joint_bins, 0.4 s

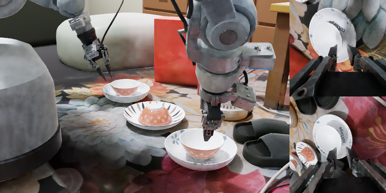R joints -23 12 -64 85 129 -26 0, 312 -410 111, 21 36 -91, -46 -79 -41, 23. L joints 75 -46 8 -108 58 17 45, 290 166 82, 35 -19 -92, -84 37 -40, 23. Camera -91 -918 444, 41 84 -36, 90 -44 0

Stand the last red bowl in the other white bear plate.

128 128 128 128 128 128 128 60 145 151 115 93 119 139 135 60
